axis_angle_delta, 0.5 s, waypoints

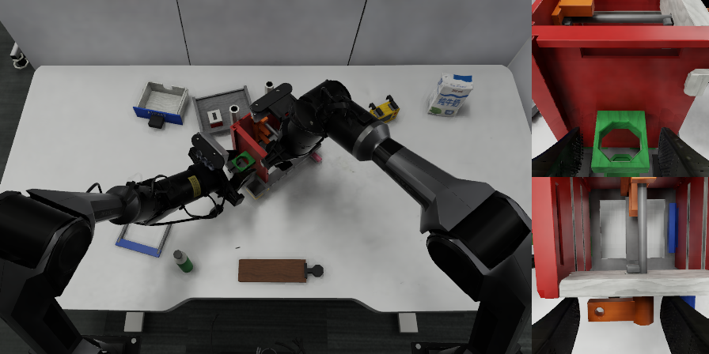R 368 -17 149, 21 19 -96, 67 -74 0, 55. L 367 72 93, 58 -65 -50, -75 -67 0, 50. Camera -14 16 840, 43 1 -90, 2 -100 0

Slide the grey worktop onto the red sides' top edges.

right position: 1.6 -2.0 3.4; rotation: 0.09 -0.62 -0.78 7.2; gripper: 5.1
left position: -1.0 3.2 1.8; rotation: 0.71 -0.43 0.56 3.3; gripper: 5.0
